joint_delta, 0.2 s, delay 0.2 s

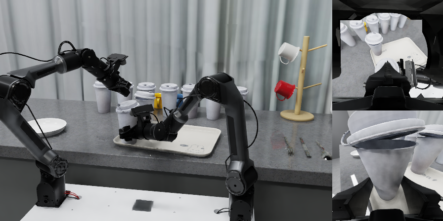R joints 67 101 -47 24 -40 -14, 262 113 57, 63 74 -22, 76 -65 0, 67. L joints -29 61 -64 -8 45 6, 259 123 205, 62 -41 -66, -55 -84 0, 0. Camera -910 -228 513, 94 16 -30, 17 -99 0

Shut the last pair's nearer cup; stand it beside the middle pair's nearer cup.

R500500500500500500496 L501508503501495502500
